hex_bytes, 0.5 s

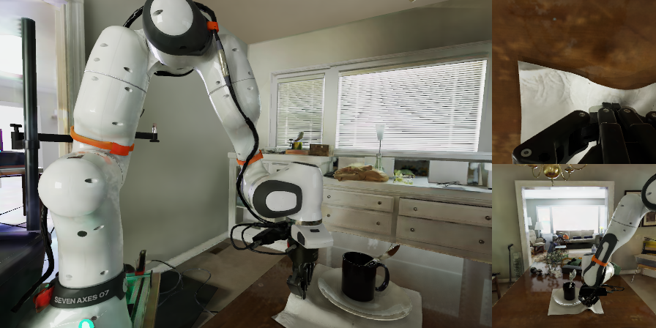R 144 390 573, 0 100 -1, 56 0 83, 3. Camera 410, 0 8 100, 100 -2 0

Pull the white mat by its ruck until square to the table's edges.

7FF7FC7F9800800800FFD
